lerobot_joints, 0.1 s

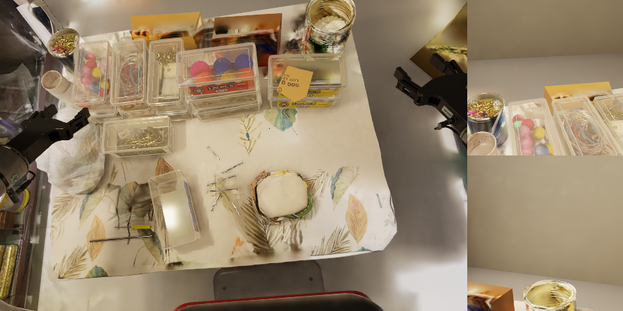R joints -10 123 -57 -105 -105 -60 121, 420 -315 213, 92 26 -28, 26 -97 -4, 64. L joints -10 -113 46 116 130 90 -154, 422 326 225, 79 -21 -58, -25 -97 2, 64. Camera 156 -19 715, 28 8 -96, -9 -99 -11
{"right_j1.pos": -10.3, "right_j2.pos": 122.7, "right_j3.pos": -57.0, "right_j4.pos": -105.4, "right_j5.pos": -104.6, "right_j6.pos": -59.9, "right_j7.pos": 120.8, "right_grip.pos": 100, "left_j1.pos": -10.3, "left_j2.pos": -113.0, "left_j3.pos": 46.0, "left_j4.pos": 115.7, "left_j5.pos": 130.2, "left_j6.pos": 90.3, "left_j7.pos": -153.6, "left_grip.pos": 100}

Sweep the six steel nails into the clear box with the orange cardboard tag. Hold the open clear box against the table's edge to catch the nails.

{"right_j1.pos": -13.0, "right_j2.pos": 125.1, "right_j3.pos": -61.3, "right_j4.pos": -109.1, "right_j5.pos": -107.7, "right_j6.pos": -58.1, "right_j7.pos": 129.9, "right_grip.pos": 90, "left_j1.pos": -14.1, "left_j2.pos": -110.2, "left_j3.pos": 49.1, "left_j4.pos": 118.6, "left_j5.pos": 135.2, "left_j6.pos": 98.2, "left_j7.pos": -162.9, "left_grip.pos": 92}
